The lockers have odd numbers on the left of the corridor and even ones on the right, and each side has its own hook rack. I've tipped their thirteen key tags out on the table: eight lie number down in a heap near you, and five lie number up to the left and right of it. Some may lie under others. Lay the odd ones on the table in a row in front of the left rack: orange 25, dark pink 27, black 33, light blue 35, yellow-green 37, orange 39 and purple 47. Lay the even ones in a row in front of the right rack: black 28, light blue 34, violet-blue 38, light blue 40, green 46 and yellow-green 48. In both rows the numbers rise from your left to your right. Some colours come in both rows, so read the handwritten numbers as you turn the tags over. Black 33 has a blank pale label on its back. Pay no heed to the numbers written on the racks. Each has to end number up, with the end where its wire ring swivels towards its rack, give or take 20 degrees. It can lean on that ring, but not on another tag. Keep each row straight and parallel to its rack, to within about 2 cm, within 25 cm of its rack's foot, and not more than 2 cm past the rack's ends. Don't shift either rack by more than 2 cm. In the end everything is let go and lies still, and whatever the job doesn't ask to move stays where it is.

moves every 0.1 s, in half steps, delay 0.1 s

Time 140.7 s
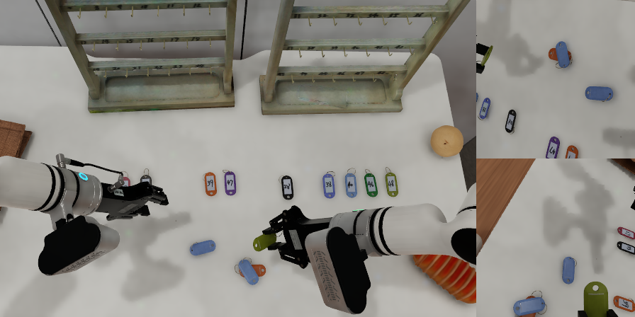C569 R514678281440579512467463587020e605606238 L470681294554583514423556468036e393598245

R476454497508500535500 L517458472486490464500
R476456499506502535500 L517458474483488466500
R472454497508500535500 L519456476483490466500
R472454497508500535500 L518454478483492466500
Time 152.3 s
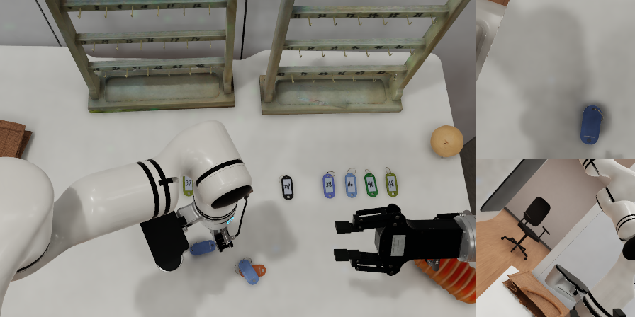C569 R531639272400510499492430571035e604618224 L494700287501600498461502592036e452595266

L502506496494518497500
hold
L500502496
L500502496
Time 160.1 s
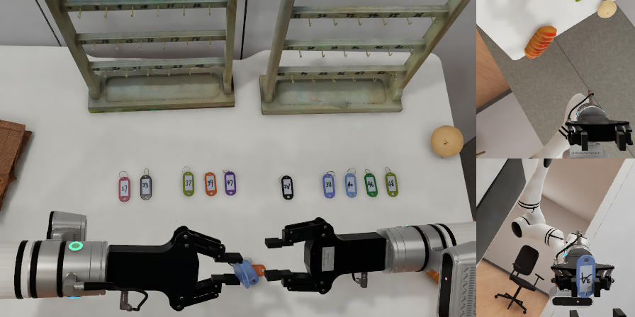C569 R509635266401490489496449586036e594628225 L501632263598521502509451587020e390614217

R488458479506486481500
R482464480506486481500
R474468481506486481500
R477484488505492488500
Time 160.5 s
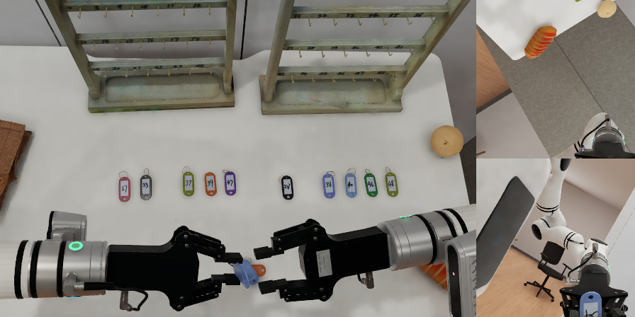C569 R505627261402502480481449584036e599623227 L502632263598521502509451587020e390614217

R483496494504496496500
R486504497
R484500496
R486502497
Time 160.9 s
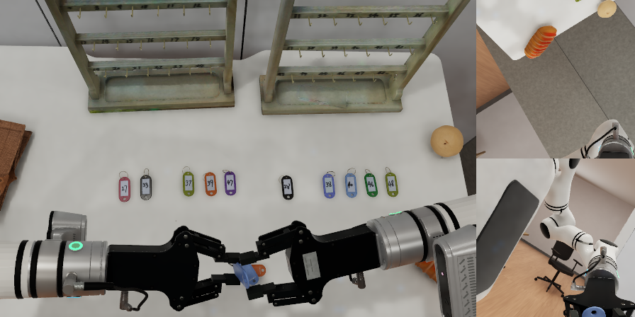C569 R502626260403506477478447582036e599621229 L502632263598521502509451587020e390614217

R490502497500500500495
R496500500500500500495
R498500500498500500491
R498500500498500500491
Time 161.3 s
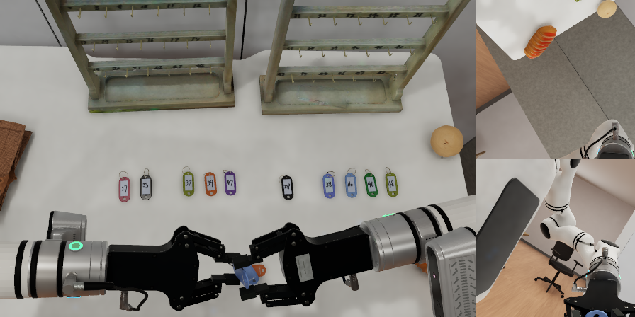C569 R500626259403506477477447582031e599622229 L502632263598521502509451587020e390614217

R498500500500500500491
R500500500500502500491
R500500500500500500491
R500500502500500500493
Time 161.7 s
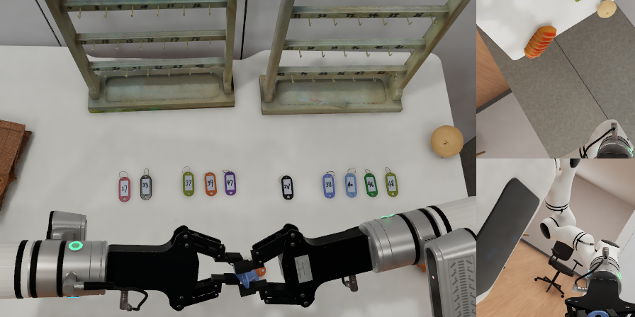C569 R500626259403506477478448582021e599622229 L501632263598521502509451587020e390614217

R500500502500500500495
R500500500500502500495
R500500500500502500506
hold
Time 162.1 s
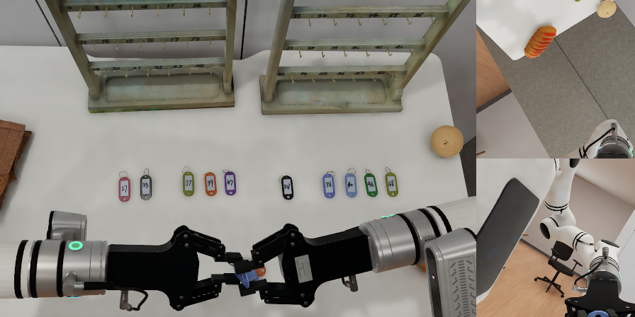C569 R500626259403506477478448582021e599622229 L502632263598521502509451587020e390614217

hold
hold
L500500500500500500517
L500500500500500500517
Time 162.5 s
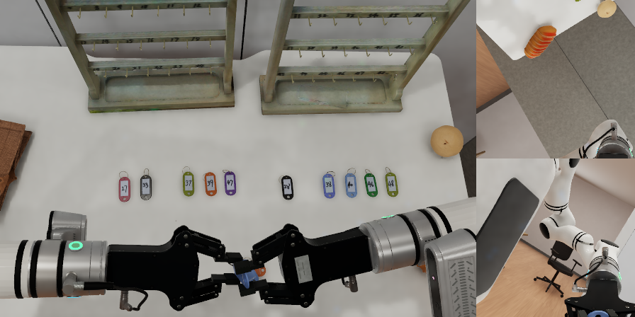C569 R500626259403506478478448582021e599622228 L502632263598521502509451587022e390614217

R519508510504500496500 L480506500500500502512
R536516518507500493500 L462512500501500506500
R543532529511502487500 L469540505503500512500
R541546534516502484500 L487562507505502515500
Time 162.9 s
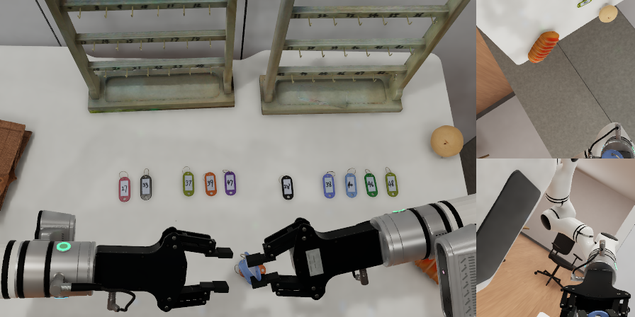C569 R504629262403510479477446581021e600620229 L497634263597524501511450586036e389613216

R540552538518502482500 L497574506504502517500
R528532525513500489500 L500548502503502512500
R524534525511500489500 L506542503503502510500
R527548531516500486500 L512552505505502515500
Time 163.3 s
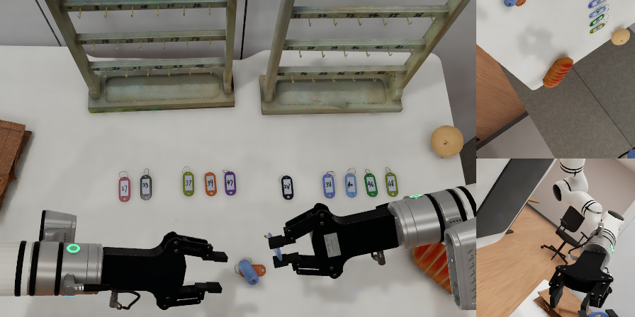C569 R511637269404521482472440575021e601617232 L497646264594534501517449584036e390614217

R532556538518500482500 L515560506504502517500
R522538524511498487500 L512538503503502510500
R520538524509498487500 L512536503503504510500
R525550531514498485500 L514544505505504515500
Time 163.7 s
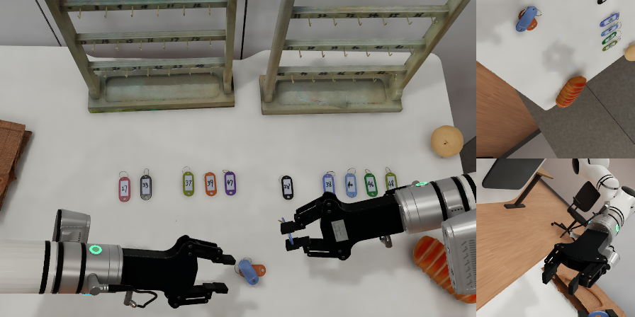C569 R516646275407533485466435568021e601615236 L499656264591542500524449583036e391615221

R528558537516498482500e486500521 L515548506504504517500
R518538524511498487500e488504515 L510532503503502510500
R514536524511498489500 L510530503505502511500
R521550530514498485500 L512536503505502515500
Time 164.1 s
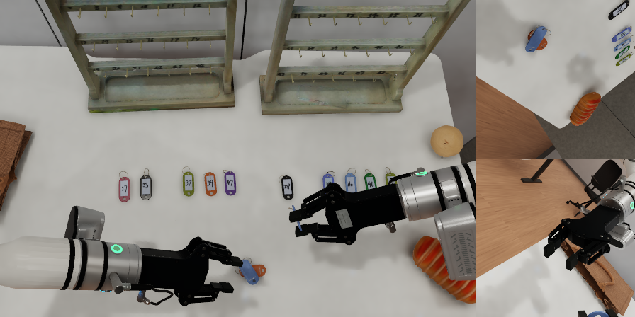C569 R521656282411544488459433562021e599615240 L501664265586551499530450581036e393615226

R524560537516498484500 L516538502505506515500
R513540526511498489500 L512526501505504511500
R513540526509496487500 L512528503505504513500
R519550532514494483500 L514532501505506515500
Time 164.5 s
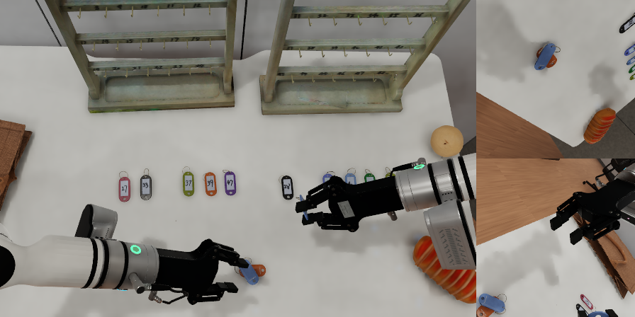C569 R525665288416553492451432555021e597614243 L503671265581559499537451579036e396615232

R521556534516496482500 L516534504504506517500
R519558534518496478500 L514538503506506519500e523490547
R521560534519494476500 L516538504508508521500
R513542526514494481500 L512528501504506517500
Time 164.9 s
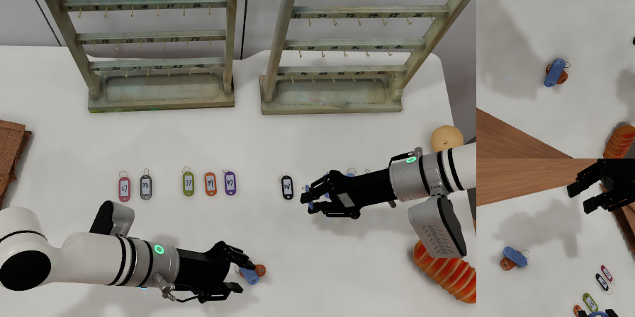C569 R530677295425566496440434545021e595613246 L506678266573569498546454576036e400614239

R513542526516492480500 L512528501504508517500
R517552530521490472500 L510538501506508523500
R515554532521488470500 L514538501507510527500
R513548528519488470500 L514534501505512527500
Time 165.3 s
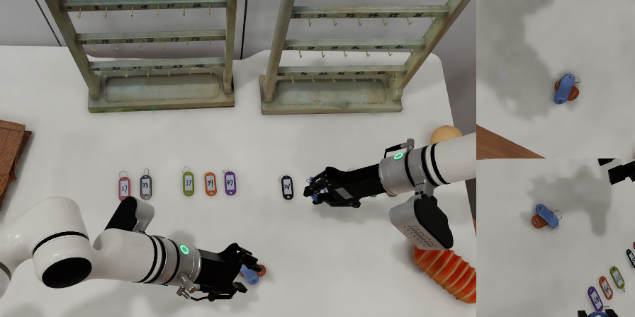C569 R534687301437578502427440533021e593613248 L508685266562579497556459572036e408613248

R511542525519488468500 L512530503505512525500
R510538523519486468500 L510530503505510527500
R508534519517484468500 L508528501503510526500
R506532517517484468500e481506512 L508524501503512526500
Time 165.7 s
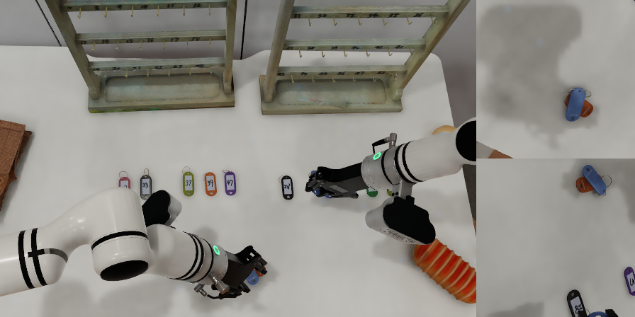C569 R537696307457590509413456520021e592612250 L510691267546589496568468567036e421611256

R499516510510490481500e485508506 L504514502502508516500
R497516506508490483500 L504512500503508514500
R505520509511488475500 L500518500502508518500
R499514506508488481500 L506512499501506514500
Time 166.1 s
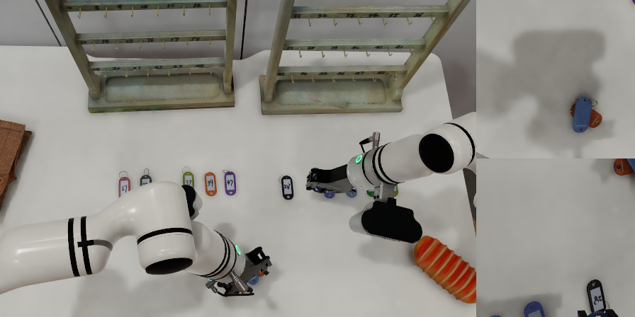C569 R539700309472595514405470511021e589613252 L511695267533594495575477561036e431609260

R497510506506490483500 L504510500501504514500
R503514506506490479500 L500510502500506516500
R498514504506488479500 L504510498500508516500e553474512
R498508502505492486500 L502506500501504510500e535476510
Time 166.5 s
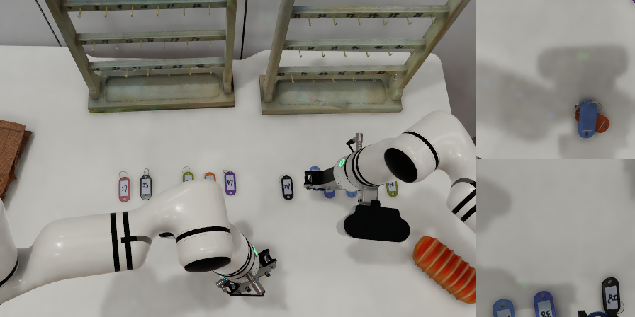C569 R540703311485597518401484503021e585612255 L511697267522597494580485558036e441606262

R498508500504492484500 L502506500501504512500
R504512500504490476500 L500510500500506516500
R498512502504488476500 L504508500500508516500
R496506500503492488500 L502504500501504508500
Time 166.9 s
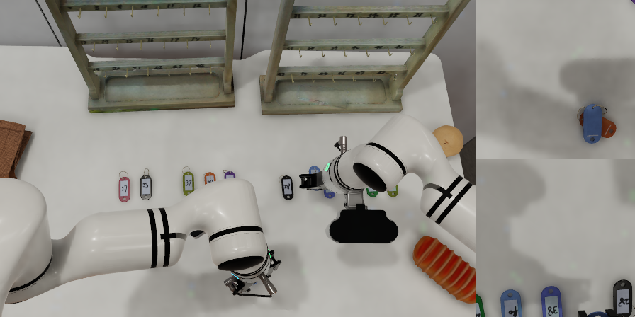C569 R540705311497598521400497497021e581612258 L512699267512599494584493554036e450603263

hold
hold
R504502498
R504502498
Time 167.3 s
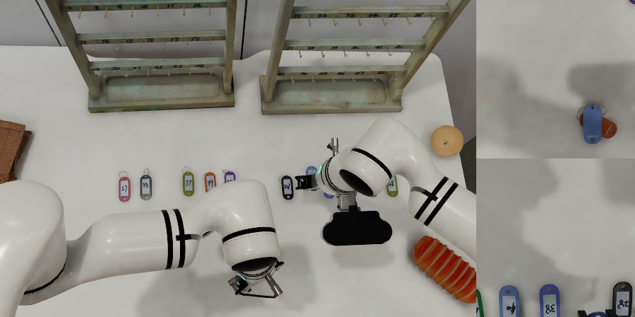C569 R540706311499598522400500495021e579613259 L512699267510599494584495553036e453603262

hold
R502504500 L498506502
R502504500 L498512504
R500506500 L500514504
R498506498 L500514504
R498508498 L500516504e508492503
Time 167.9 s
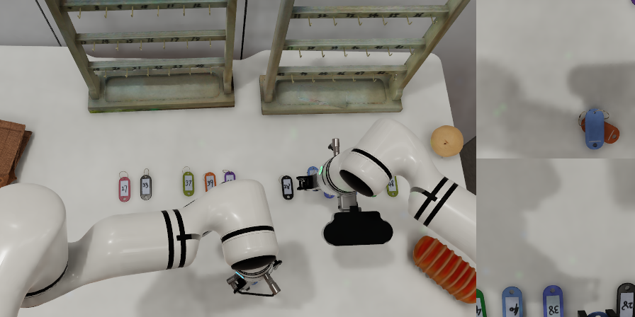C569 R540706312500598522400501495021e579613259 L511701268510599494584495553036e453603262

R498506500 L500516504e508490503
R496506500 L499512506
R496506500 L500512504
R496508500 L502514500
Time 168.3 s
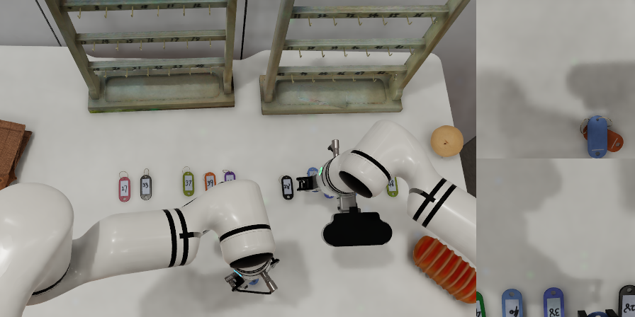C569 R540707311500598522400501495021e578613258 L511704269510599494584495553036e454603262

R498506500 L502516500
R498506498 L502516500
R498506500 L502516500e510496499
R498508500 L500516500e510494499
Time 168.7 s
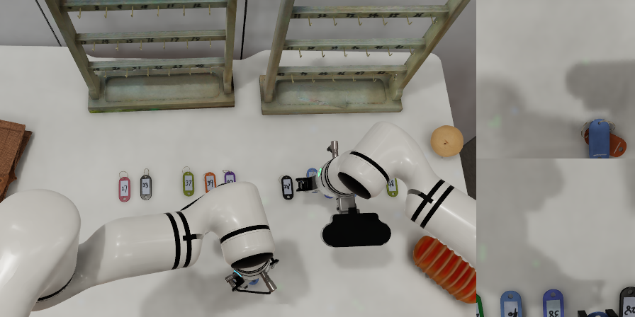C569 R540708312500598522400501495021e578614258 L511707269510599494584495553036e455604261

R498506500 L502514504
R496508498 L502514502
R498510498 L504514498
R498512498 L504514498
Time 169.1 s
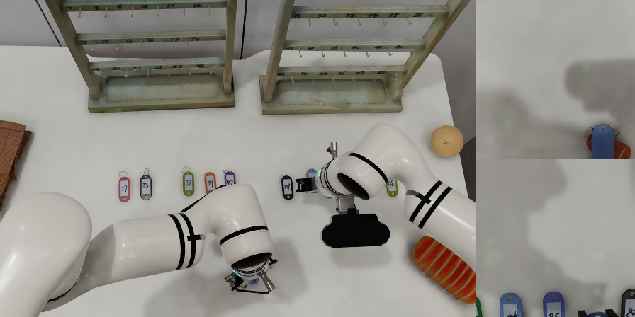C569 R540710311500598522400501495021e577614258 L511710269510599494585495553036e456604261

R498510500 L504512498
R496512500 L504512496
R496514500 L502512496
R496512498 L502510498e510496499
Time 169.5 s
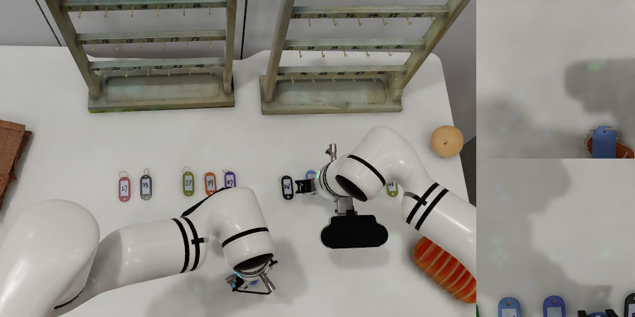C569 R541712312500598522400501495021e577615258 L511713269510599494585495553036e458605259

R498506498 L502506498e508492501
R498502500 L502502502
L502502502
hold
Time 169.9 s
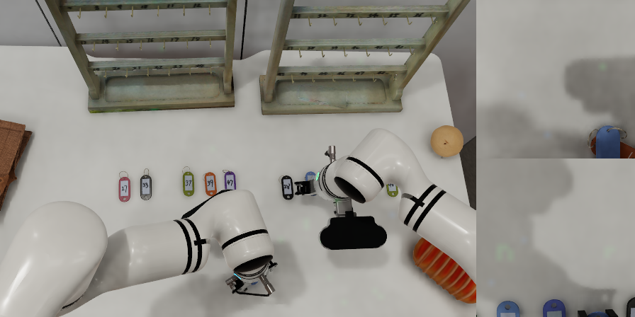C569 R541713311500598522400501495021e576616257 L511714269510599494584495553036e459605259

R496502500 L504502500
L504504500
L504504498
L504502498
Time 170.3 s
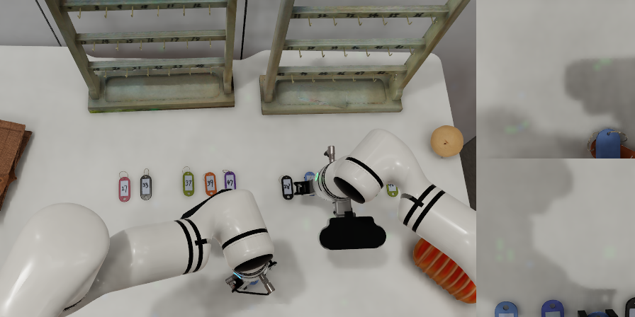C569 R540713311499598522400500495021e576616257 L511715269510599494584495553036e459605259

L502502498
L502504498
L502504498
L502504498
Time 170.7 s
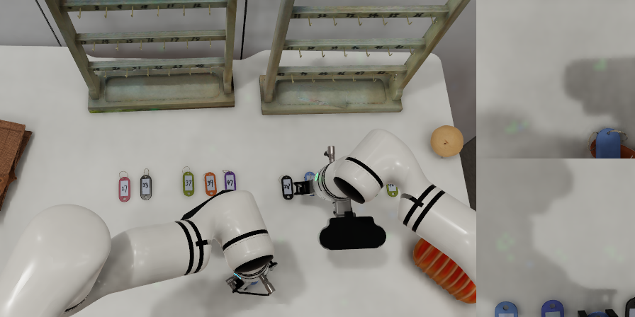C569 R540713311499598522400500495021e576616257 L511715269510599494584495553036e459605259

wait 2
L500500500
hold
L500498500
hold
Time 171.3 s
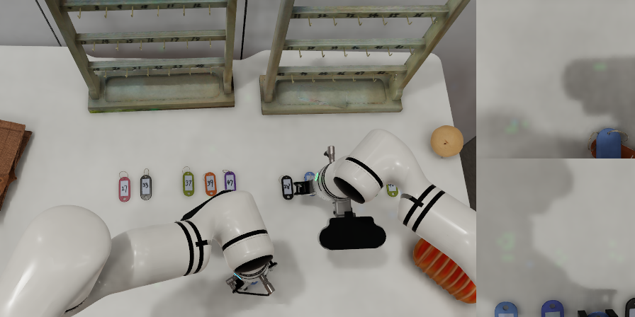C569 R540713311499598522400500495021e576616257 L511715269510599494584495553036e459606259

hold
hold
R500506500
R498512500 L502500498
R498510500 L502502498500498500495
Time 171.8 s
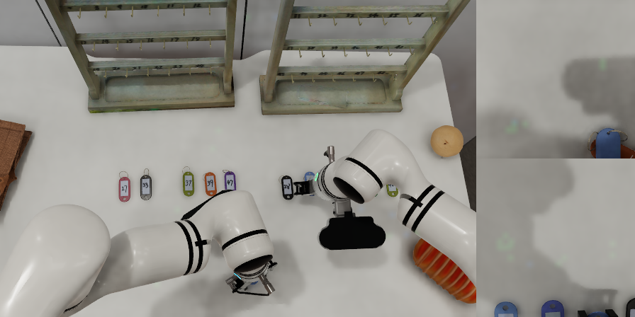C569 R540714311499598522400500495021e576616257 L511715269510599494584495553036e459605259

R498508500 L502502500500498500495
R500504500500500500514 L502502500500500500491
R500502500500500500510 L500502500500500500491
R500500500500500500506 L500502500500500502491
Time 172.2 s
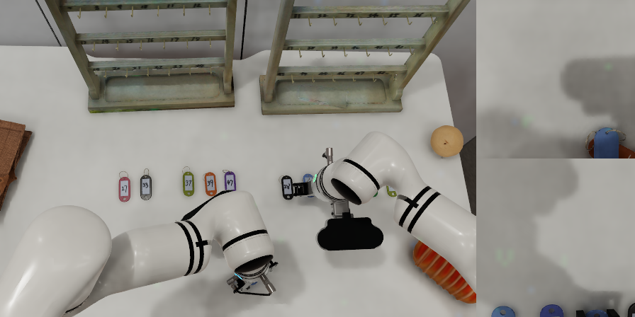C569 R540715311499598522400500495027e575617257 L512715269510599494584494554028e459606259

L498502498500500502491
R500494500 L498498498500502500491
R500488500 L498494498500502500493
R502470500 L498480502500500500495
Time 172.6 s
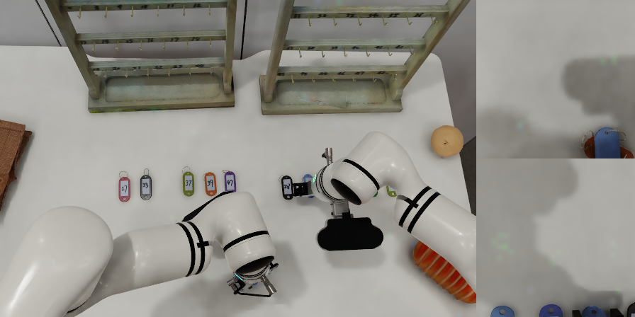C569 R540715311499598522400501495031e576616257 L512715269510599494584495554021e459605259

R502454502 L500464502500500500495
R502436504 L502444504500502500506
R502428504 L504430502
R504452504 L506454503
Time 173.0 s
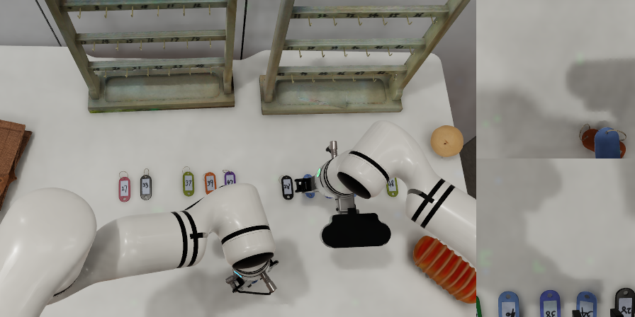C569 R540705311499598521400500495031e578613258 L511707269509599494584496554021e457601262

R504482504 L506484501
L502498498
L502498498
L502498498
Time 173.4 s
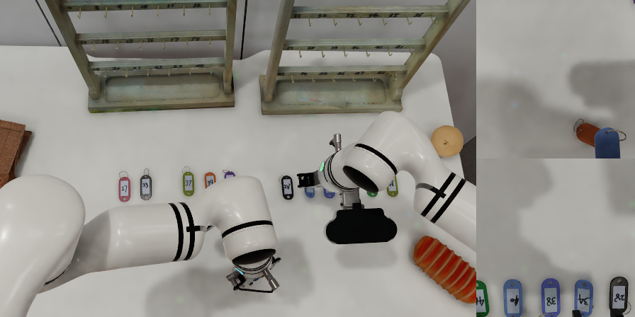C569 R540701311499598522400500494031e580611259 L511703269510599494584495554021e456598264

hold
hold
R495484493501508512513 L502482500501496486500
R487472487499514526513 L502466500501494474500
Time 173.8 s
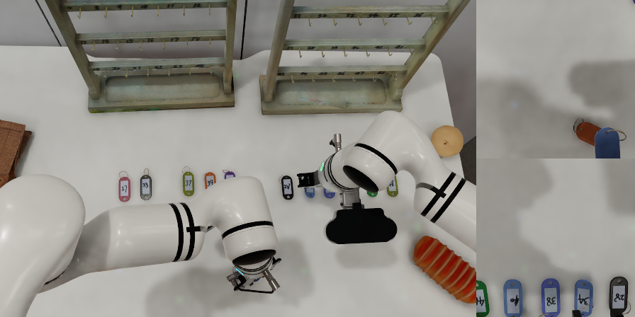C569 R539701311498598522400499496032e581611259 L512702269512599494584493554021e454598264

R486462480499516532509 L494456503499496468500
R486456476499518532500 L496448504498496464500
R483454470496518534500 L493444505498494464500
R485456468494518534500 L493444505498494464500
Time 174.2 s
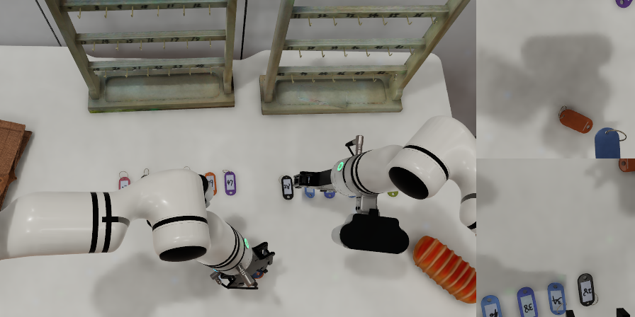C569 R535692307479595522403477507043e590611252 L512693270534594494578475557021e434596267

R485458468494518534500 L494444503498494464500
R483458468492518533500 L491444505498492464500
R483458466490518533500 L491444505498492464500
R483456466490516533500 L489444507496492463500
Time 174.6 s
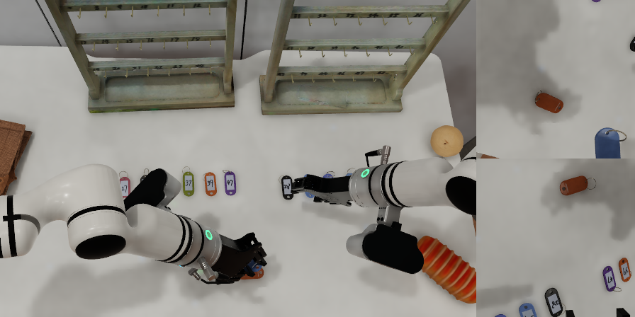C569 R531683301459589521413455520043e599612242 L510681271557582495568456559021e414597261

R483458466488516533500 L489444509496492463500
R483458468488516533500 L489444511494490463500
R481454470488514533500 L489444511494490463500
R483454472487512533500 L487446511494492465500
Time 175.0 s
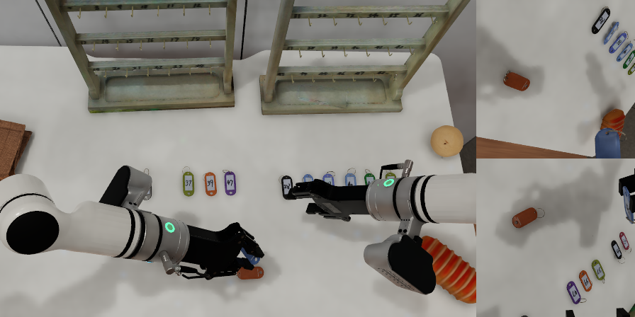C569 R527674294441578520429438534043e603613233 L509669272577564496553441561021e401602250

R482454476485512533500 L487446511494492465500
R482454476483512532500 L489444511494492463500
R478452478483510532500 L487444511494492463500
R478450482483510532500 L487444511492494463500
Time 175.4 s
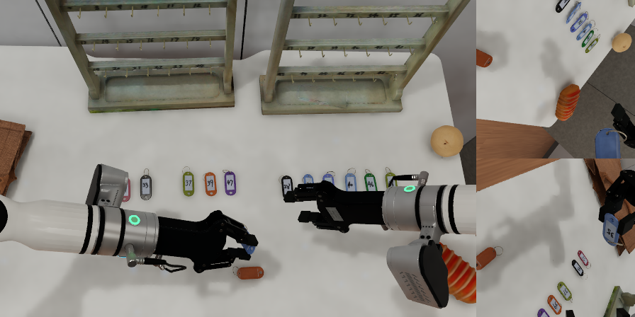C569 R523663290426564518448428546043e605615227 L507657274590542497534431564021e396611237

R477448486481510532500 L487444511494494463500
R477448488478508534500 L487444511494494465500
R477448490478506534500 L487444509494496465500
R479448492479506532500 L487444509496496463500
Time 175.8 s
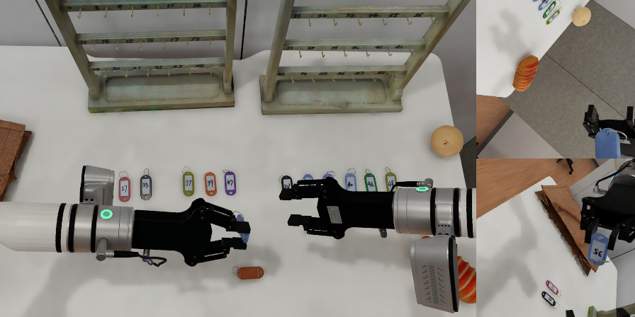C569 R518652287413548515469426559043e604618224 L504645276598518499514427567021e399619230

R478446496479504532500 L487444509494496463500
R478446498479502532500 L489444509494498463500
R480456500479502532500 L491456509496498463500
R484466500479500532500 L493466507496498463500
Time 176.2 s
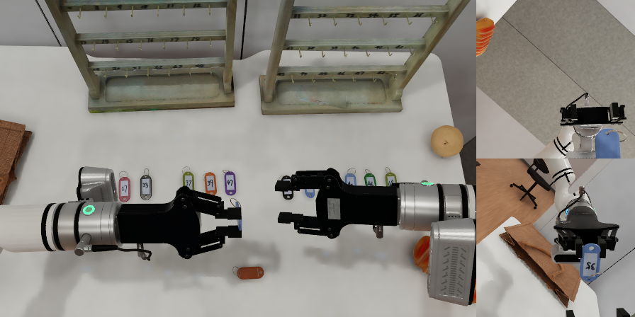C569 R514642286405529511487431571043e602621225 L502634277600492500494428569021e404624228

R490484499486500519500 L498484504496498479500
R496494500495500506500 L500494500499500494500
hold
hold
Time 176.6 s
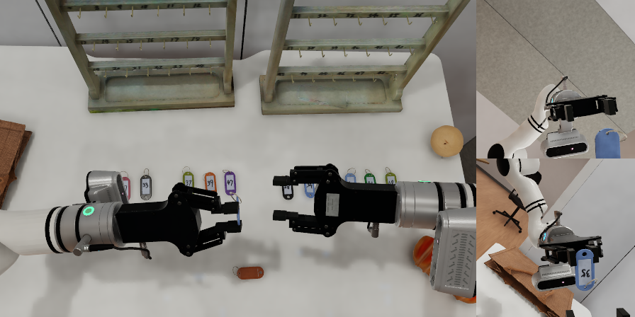C569 R513639286402519509495436577043e599623225 L502631278598479501484430570021e409627228

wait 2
R487492493503502492500
R475484485506506485500
R474482481508508479500
R476484481506510477500
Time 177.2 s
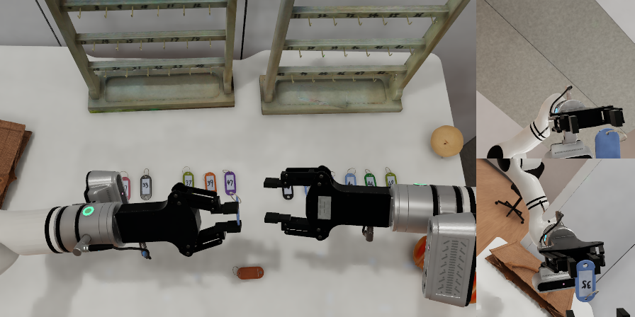C569 R509636284404526512492435576043e601621223 L501631278598479501484430570021e409627228

R475490485506508479500
R477496492508504483500
R478500496506504485500
R482502500505502492500
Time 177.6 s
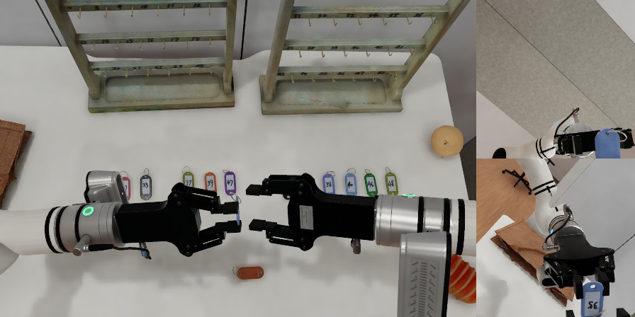C569 R504634282409538518488435575043e606616222 L501631278598479501484430570021e409627228

R486504501
R485506505
R485504505
R486504503
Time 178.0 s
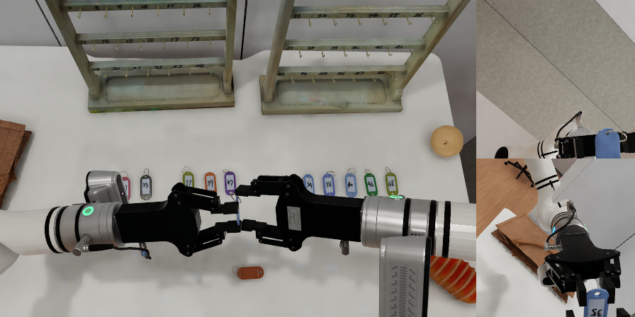C569 R501635282410540519486434574043e606615224 L501631278598479501484430570021e409627228

R492502503500500500495
R494500501500500500495
R496500502500500500491
R498502500500500500491
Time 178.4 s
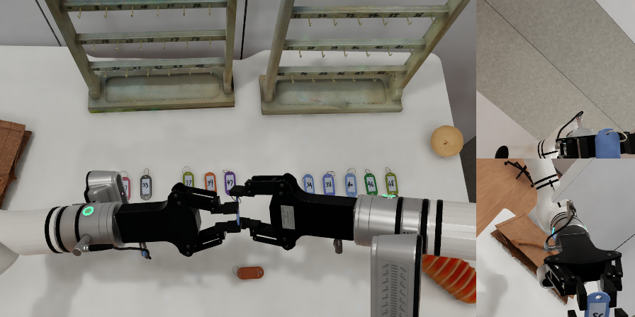C569 R500636282410540519486434574038e605616225 L501631278598479501484430570021e409627228

R498500500500500500491
R500500502500500500491
R500502500500500500491
R500502500500500500491
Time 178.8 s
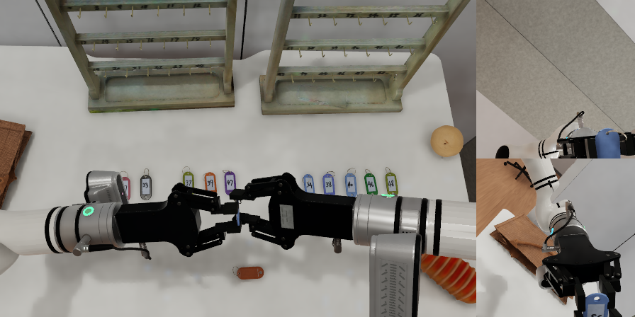C569 R499635282410540519487434574027e605616225 L501631278598479501485430570021e409627228

R500502500500500500491
R500502498500500498495
R500502498500500498495 L500500502500500500516
R500502500500500500495 L498500502500500500516
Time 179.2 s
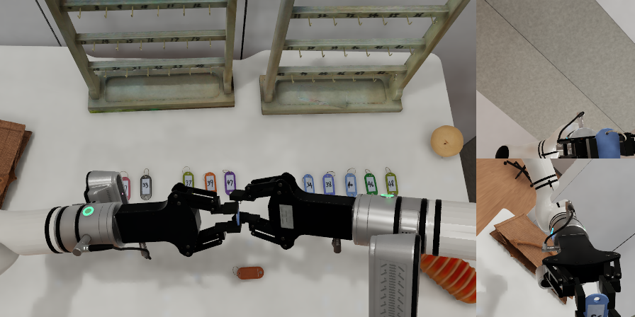C569 R499636282410540520486434574025e605616225 L501631278598479501484431570023e409627228

R500498502500500500506 L478504498500500500511
L462506494
L464506496
L472502495
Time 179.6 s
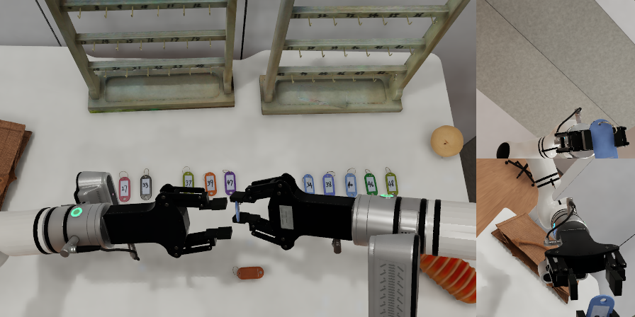C569 R499636282411540519486434574023e605616225 L497631277598479501484430570035e408626228

L477500494
L479500494e494504483
L483498492e498504484
L485498492
